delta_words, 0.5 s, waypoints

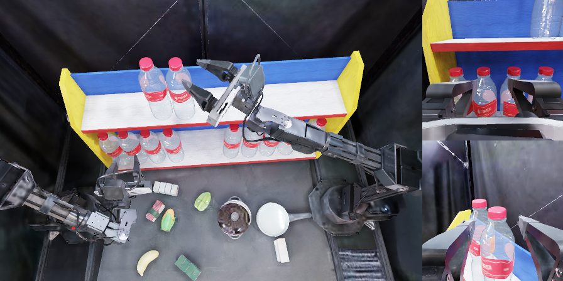R -45 476 374, -83 -21 52, 53 0 85, 52. L -263 752 276, -7 1 100, 100 2 7, 45. Camera 1038, -1 91 41, 100 1 0

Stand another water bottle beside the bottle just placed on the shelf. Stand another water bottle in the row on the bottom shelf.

R left 42 down 2 away 29 tipaway 0 open 1 L right 0 open 1
